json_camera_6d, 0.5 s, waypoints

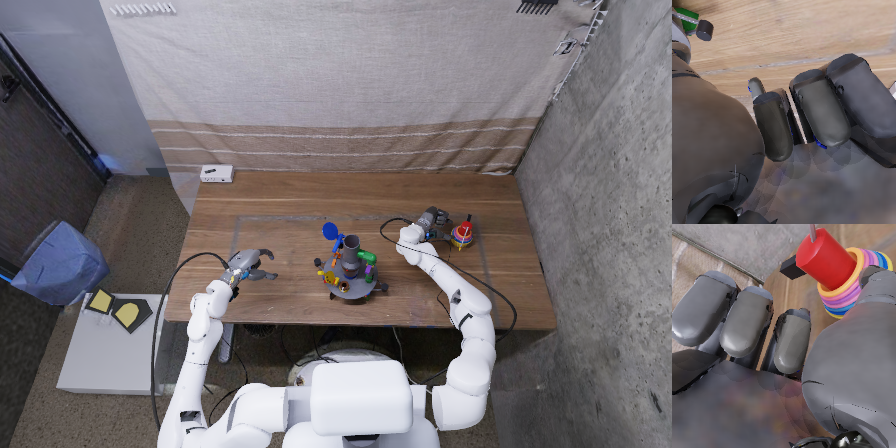R 459 18 1520, 97 19 17, -6 84 -54, 58, tips -56 -131 234, -55 -198 235, -22 -142 136, 2 -144 130, 17 -149 127. L -220 151 1323, 46 41 79, -27 -78 57, 57, tips -79 136 216, -78 203 217, -40 150 120, -16 154 117, 1 158 112. Camera 1402, -2 -54 -84
{"right": {"position": [0.459, 0.018, 1.520], "rotation": [0.248, -0.512, -0.822, -0.065, 0.838, -0.542], "gripper": 0.058, "thumb": [-0.056, -0.131, 0.234], "index": [-0.055, -0.198, 0.235], "middle": [-0.022, -0.142, 0.136], "ring": [0.002, -0.144, 0.130], "little": [0.017, -0.149, 0.127]}, "left": {"position": [-0.220, 0.151, 1.323], "rotation": [-0.843, 0.477, 0.248, -0.273, -0.778, 0.566], "gripper": 0.057, "thumb": [-0.079, 0.136, 0.216], "index": [-0.078, 0.203, 0.217], "middle": [-0.040, 0.150, 0.120], "ring": [-0.016, 0.154, 0.117], "little": [0.001, 0.158, 0.112]}}

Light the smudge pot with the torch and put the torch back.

{"right": {"position": [0.467, 0.012, 1.528], "rotation": [0.166, -0.534, -0.829, -0.063, 0.833, -0.549], "gripper": 0.060, "thumb": [-0.056, -0.131, 0.234], "index": [-0.055, -0.198, 0.235], "middle": [-0.022, -0.142, 0.136], "ring": [0.002, -0.144, 0.130], "little": [0.017, -0.149, 0.127]}, "left": {"position": [-0.220, 0.151, 1.323], "rotation": [-0.842, 0.478, 0.249, -0.273, -0.777, 0.567], "gripper": 0.060, "thumb": [-0.079, 0.137, 0.216], "index": [-0.077, 0.203, 0.217], "middle": [-0.040, 0.150, 0.120], "ring": [-0.016, 0.154, 0.117], "little": [0.001, 0.158, 0.112]}}
